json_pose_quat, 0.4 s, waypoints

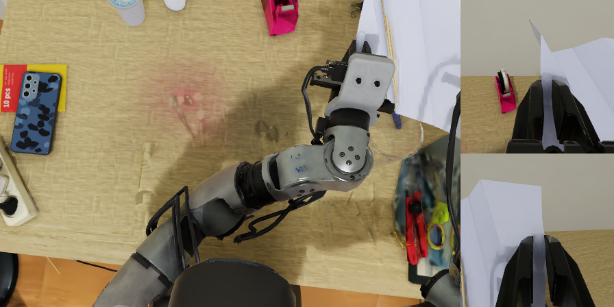R 414 -319 303, 98 -9 -18, -9 -100 4, 9. L 399 -121 322, 97 -10 -21, -9 -99 8, 9. Camera 149 32 844, 16 0 -99, 14 -99 2
{"right": {"position": [0.414, -0.319, 0.303], "rotation": [0.041, 0.768, -0.022, 0.639], "gripper": 0.009}, "left": {"position": [0.399, -0.121, 0.322], "rotation": [0.058, 0.777, -0.009, 0.627], "gripper": 0.009}}

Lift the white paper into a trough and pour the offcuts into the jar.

{"right": {"position": [0.398, -0.323, 0.307], "rotation": [0.010, 0.732, -0.046, 0.680], "gripper": 0.000}, "left": {"position": [0.383, -0.128, 0.330], "rotation": [0.040, 0.740, -0.032, 0.671], "gripper": 0.000}}
